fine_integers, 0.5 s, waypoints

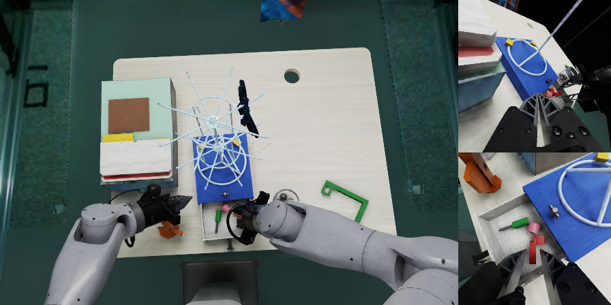R 242 -76 36, 19 35 -92, 88 -47 0, 23. L 282 62 83, 31 -75 -59, -51 -65 56, 0. Camera 149 -38 1163, 23 -1 -97, -5 -100 0
24165,-7565,3554,-24700,-14882,-5180,2265,28235,6199,8281,22323,-4604,6590,0

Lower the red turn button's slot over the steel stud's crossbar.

24152,-7370,3267,-24641,-14841,-5248,0,28230,6196,8271,22322,-4606,6595,0
